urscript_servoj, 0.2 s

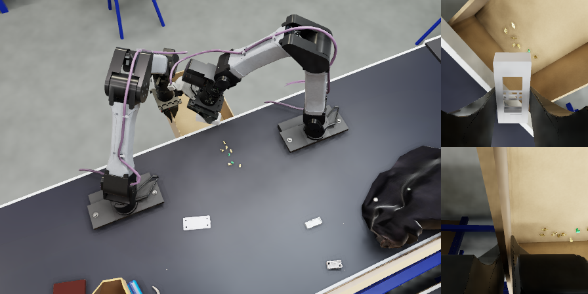R joints 145 134 83 -41 0 -36, -286 -79 -80, 3 -3 -100, 0 100 -3, 4. L joints -124 100 56 -25 -2 3, -184 25 18, -17 -31 -93, -80 59 -5, 35. Camera 452 -204 1118, -42 18 -89, 39 92 0
servoj([2.5230, 2.3451, 1.4514, -0.7120, -0.0087, -0.6227]) # right
rq_move(242) # right
servoj([-2.1673, 1.7537, 0.9778, -0.4311, -0.0377, 0.0528]) # left
rq_move(151) # left

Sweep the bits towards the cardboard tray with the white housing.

rq_move(255) # right
servoj([-2.2256, 1.7038, 1.0161, -0.5231, -0.0351, 0.0298]) # left
rq_move(255) # left
